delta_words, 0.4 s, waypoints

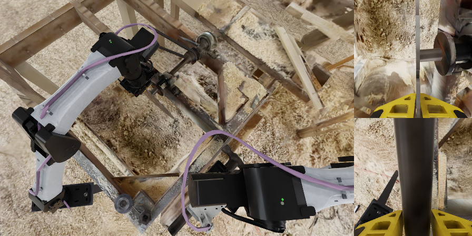R 128 508 -39, -8 99 -6, -70 -1 72, 26. L -92 578 290, 11 99 12, 67 -16 73, 2. Camera 722, 5 96 29, 100 -5 0

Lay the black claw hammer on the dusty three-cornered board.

R left 1 near 1 tipaway 0 close 26 L right 10 up 6 away 14 tipaway 3 tipright 3 close 2
